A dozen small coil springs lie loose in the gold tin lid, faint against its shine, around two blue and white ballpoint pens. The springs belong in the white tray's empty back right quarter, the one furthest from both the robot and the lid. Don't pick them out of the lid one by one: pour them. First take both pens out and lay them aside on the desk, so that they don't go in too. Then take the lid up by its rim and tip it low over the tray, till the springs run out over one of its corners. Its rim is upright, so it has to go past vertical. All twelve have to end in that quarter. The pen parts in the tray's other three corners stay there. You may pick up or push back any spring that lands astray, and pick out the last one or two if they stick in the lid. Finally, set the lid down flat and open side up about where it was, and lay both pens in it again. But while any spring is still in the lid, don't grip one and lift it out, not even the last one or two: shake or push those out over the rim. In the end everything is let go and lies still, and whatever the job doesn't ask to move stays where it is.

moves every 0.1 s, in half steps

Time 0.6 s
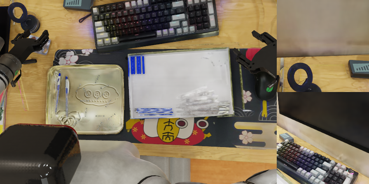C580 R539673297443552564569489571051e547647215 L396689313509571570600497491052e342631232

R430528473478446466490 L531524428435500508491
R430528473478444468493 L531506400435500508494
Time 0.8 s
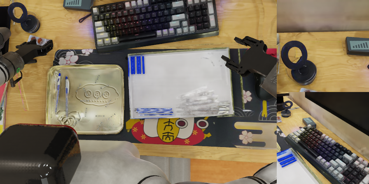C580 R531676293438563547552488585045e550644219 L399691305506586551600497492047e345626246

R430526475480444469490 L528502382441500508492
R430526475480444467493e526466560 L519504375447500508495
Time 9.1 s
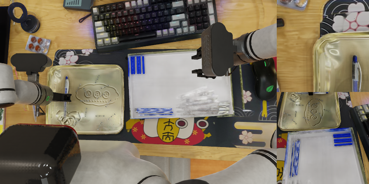C580 R512684286450587499499500600031e556633239 L410712265500600500600500498008e359635255

L502492498
L502480498
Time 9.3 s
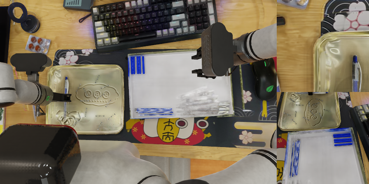C580 R512684286450587499499500600031e556633239 L410711265500600499600500499008e359634256

L502466500
L500458502
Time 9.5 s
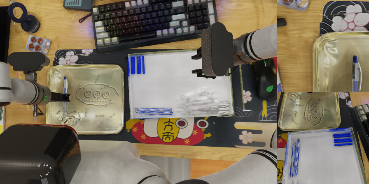C580 R512684286450587499499500600031e556633239 L410707265500600499600500500008e360633257

L498474502
L498494502
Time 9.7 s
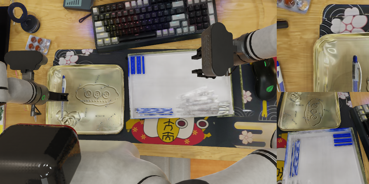C580 R512684286450587499499500600031e556633239 L410705265500600500600500499008e360632258

hold
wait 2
L478500498500498500493
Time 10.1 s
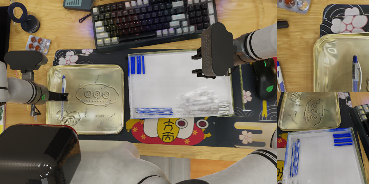C580 R512684286450587499499500600031e556633239 L410705265500600500600500499008e359632257

L456500497500494500493
R480504501 L412500494500486500493
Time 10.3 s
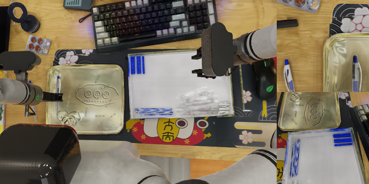C580 R511684286450587499499500600031e555633239 L404705265501600500600499502008e354630253

R462508503 L382500494500482500493
R421514507e481514515 L360502490500476502493
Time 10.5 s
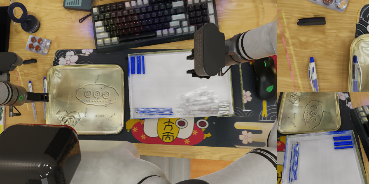C580 R506685286451587499500501600031e554634240 L392705265501600500600499508008e344626243

R393518509e468522524 L361502486500476502493
R377516510 L379520486498480502494
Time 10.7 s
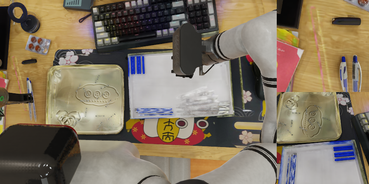C580 R495687287451587499500501600031e550637242 L379705264501600500599499515008e337621232

R375518509 L401536487498482502494
R373518509 L450538493500490500493
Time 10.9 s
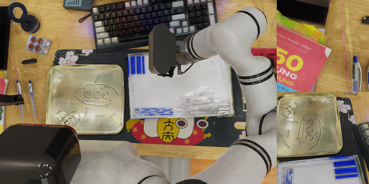C580 R486689288451587499500501600031e546639245 L371708263501600499598499519008e335618226

R371518509 L484532497
R371516509 L506522500
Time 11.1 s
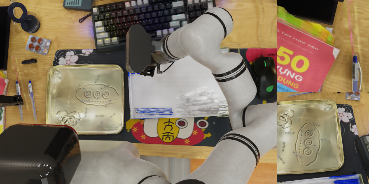C580 R473691289451587499500501600031e539642249 L369712262500600500598500520008e335619224

R371516509 L504512500
R371516509 L502506500
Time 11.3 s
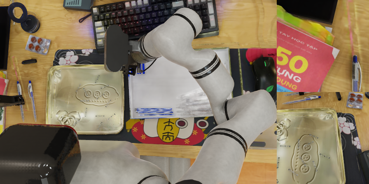C580 R458694290451587500500501600031e529644254 L369713262500600500598500520008e335620224

R371516507
R371518505502494502500 L502500498500500500517
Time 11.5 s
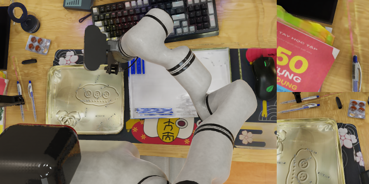C580 R445696291450587499500500600031e521644258 L369713262500600500598500520009e335620224

R373520505 L502496498500500500517
R392530502 L502492500500500500514
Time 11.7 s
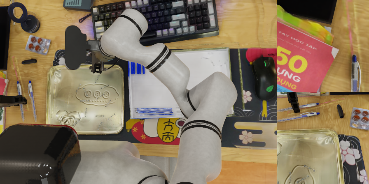C580 R433699292450587499499500600031e512643260 L370713262500600500598500520023e335620224

R410540498e452484521 L500488500
R444534496e479482521 L498474502
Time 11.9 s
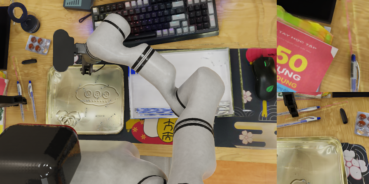C580 R425703291450587499498500600031e508642262 L370711262501600500598499520024e335619224

R468518502 L498462500
R490510505 L498474502
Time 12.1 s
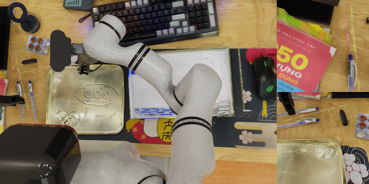C580 R423705292450587499498500600031e507641263 L370708262501600500598499520024e334617224

R492502497 L496492500
R496498498
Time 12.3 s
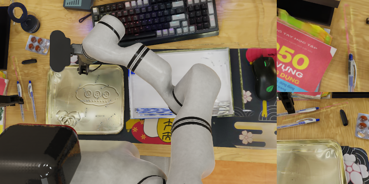C580 R423705292450587499498500600031e507641263 L369707262500600500598500520024e334617225

R496500498
R496500498
R496500498
hold
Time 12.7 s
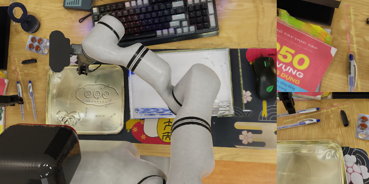C580 R423705292450586499498500600031e507641263 L369707262500600500598500520024e334617225

hold
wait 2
R506502500
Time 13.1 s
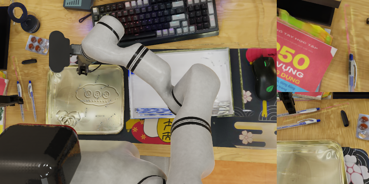C580 R423705292450586499498500600031e507641263 L369707262500600500598500520024e334617225

R510506501500502500500
R510510501
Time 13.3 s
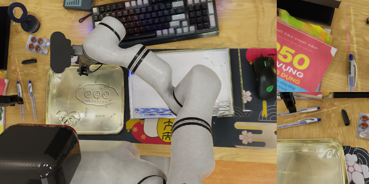C580 R423706292450586499498500600031e508642262 L369707262500600500598500520024e334617225

R510512503e521486513
R506512502e521482517
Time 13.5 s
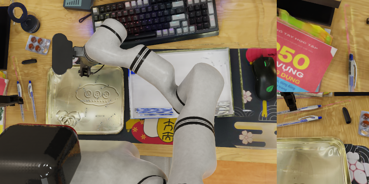C580 R424708291450586499498500600031e509641263 L369707262500600500598500520024e334617225

R507512509
R504510504
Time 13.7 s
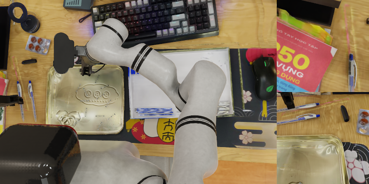C580 R424709292450587499498500600031e510640264 L369707262500600500598500520024e334617225

R502510500
R500510500e509486511
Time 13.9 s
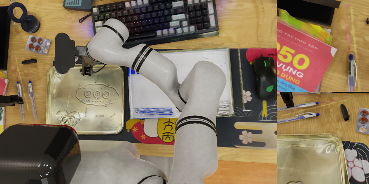C580 R424710292450587499498500600031e510640264 L369707262500600500598500520024e334617225

R500508500e511484515
R503502508
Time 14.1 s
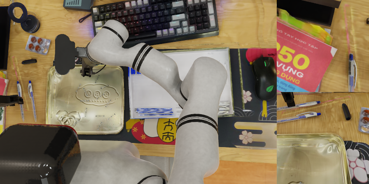C580 R424710292450586499498500600031e511639265 L369707262500600500598500520024e334617225

R504506504
R500500500
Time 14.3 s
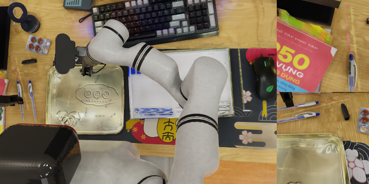C580 R424710292449586499498500600031e511638265 L369707262500600500598500520024e334617225

R500500500
hold
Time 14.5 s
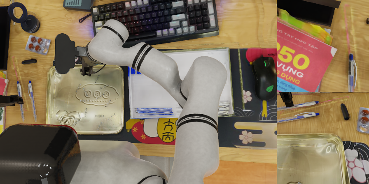C580 R424710292450586500498500600031e511638265 L369707262500600500598500520024e334617225

hold
R500502500500500500469
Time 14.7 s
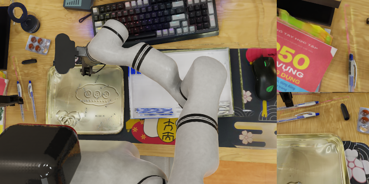C580 R424710292450586500498500600024e511638265 L369707262500600500598500520024e334617225

R500504500500500500469
R500504500500500500482
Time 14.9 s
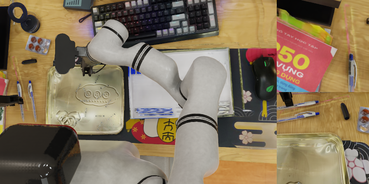C580 R424711292450586499498500600002e511638265 L369707262500600500598500520024e334617225

hold
Re507488509
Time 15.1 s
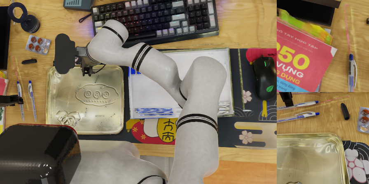C580 R424711292450586499498500600002e511638265 L369707262500600500598500520024e334617225

Re507488509
R506486502
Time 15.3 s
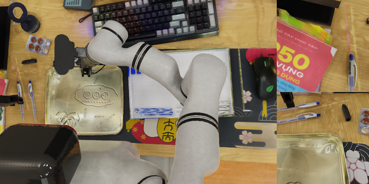C580 R423711292450586499498500600002e511637267 L369707262500600500598500520024e334617225

R506468502
R500448502
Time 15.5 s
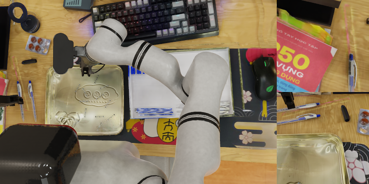C580 R424707292450587499498500600002e512636267 L369707262500600500598500520024e334617225

R498440502
R500462502
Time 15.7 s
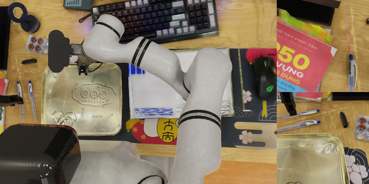C580 R424702292450587500498500600002e513634269 L369707262500600500598500520024e334617225

R500486502
hold
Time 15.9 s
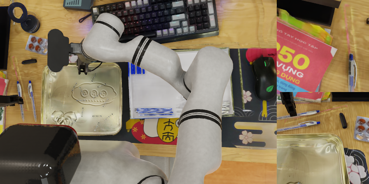C580 R424701292450587500498499600002e513633269 L369707262500600500598500520024e334617225

hold
hold
